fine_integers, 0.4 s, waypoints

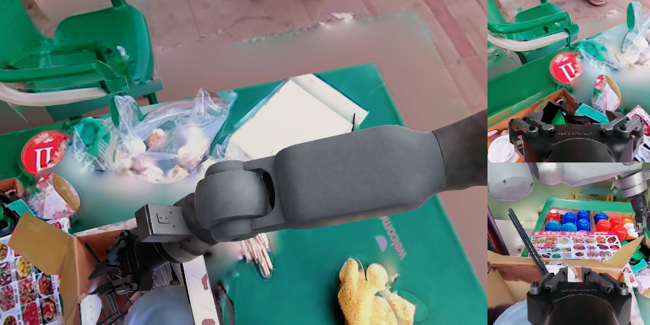R 378 294 312, -2 78 -63, 100 5 4, 22. L 666 567 158, 49 -31 -81, -50 -87 3, 102. Camera 163 106 1020, 46 -11 -88, -23 -97 0
37757,29437,31238,-16297,-17542,-8243,2212,66610,56717,15835,27321,-7169,8651,10177

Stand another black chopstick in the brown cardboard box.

39408,30189,25185,-16859,-17285,-7326,1974,66610,56717,15835,27321,-7169,8651,10180
